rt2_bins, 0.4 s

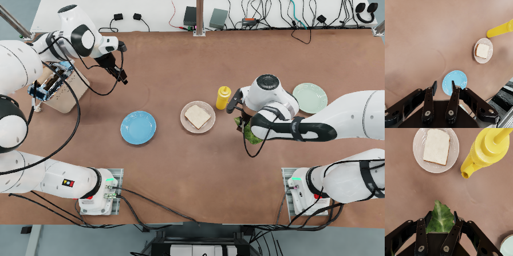R 269 -204 144, -3 1 -100, 84 -54 -3, 64. L 469 387 227, -19 -21 -96, -54 -79 28, 45. Camera -59 32 1042, 32 1 -95, -1 -100 -2

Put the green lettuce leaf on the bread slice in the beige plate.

0 108 209 130 128 129 119 185 138 203 151 138 120 134 122
